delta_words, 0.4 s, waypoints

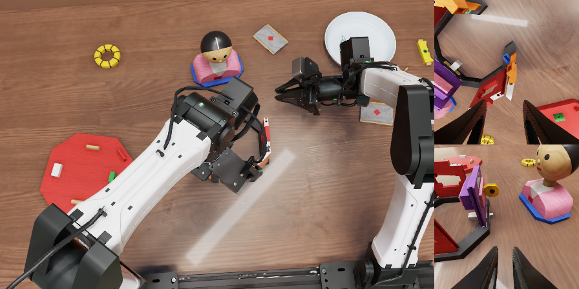R 136 785 398, -91 39 9, 11 1 99, 17. L -37 711 221, -7 99 12, -60 6 -80, 39. Camera 850, -2 94 33, 100 2 0

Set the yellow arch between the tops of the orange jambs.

R right 56 up 12 away 40 tipnear 3 cw 10 tipright 5 open 41 L left 7 up 12 away 4 tipnear 5 ccw 11 tipright 2 open 1
